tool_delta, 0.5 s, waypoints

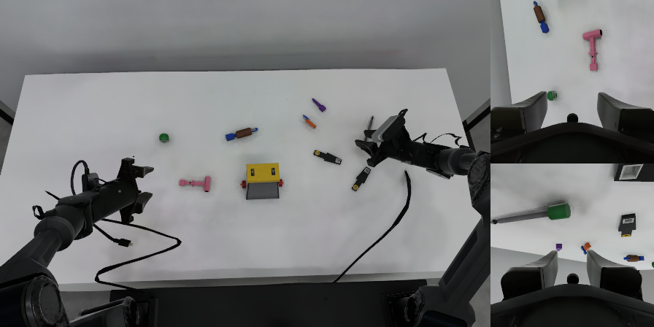R 315 889 435, -58 59 56, -69 1 -73, 32. L -250 784 274, 31 78 55, -11 60 -79, 58. Camera 954, -2 93 38, 100 2 0

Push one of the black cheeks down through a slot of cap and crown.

R509553499469487483501 L500500500500500500501
